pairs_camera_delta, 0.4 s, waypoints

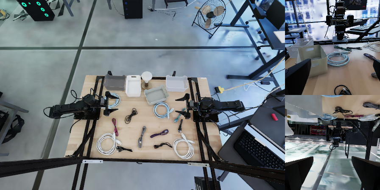R 248 78 876, -98 -3 18, -10 92 -37, 80. L -187 63 892, 100 -1 3, 2 94 -34, 80. Camera 1027, -1 -43 -90

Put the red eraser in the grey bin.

R: position x=+30 y=+74 z=-53 rotation rx=+3.9 ry=-6.3 rz=-25.6 | L: position x=+0 y=+0 z=+0
